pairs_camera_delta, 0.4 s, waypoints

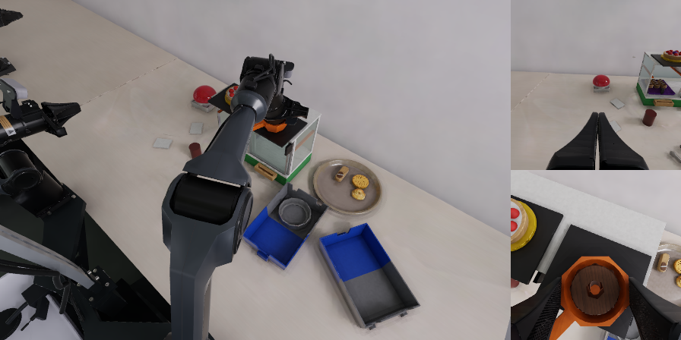R 48 -134 698, 16 13 98, 96 23 -19, 68. L -459 -157 710, 60 -46 66, 79 49 -38, 0. Camera 698, 0 -63 -78

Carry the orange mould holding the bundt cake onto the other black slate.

R: position x=+1 y=-2 z=+1 rotation rx=+1.8 ry=-0.3 rz=-0.6 grip=-4 | L: position x=+0 y=+0 z=+0 rotation rx=+0.0 ry=+0.0 rz=-0.1
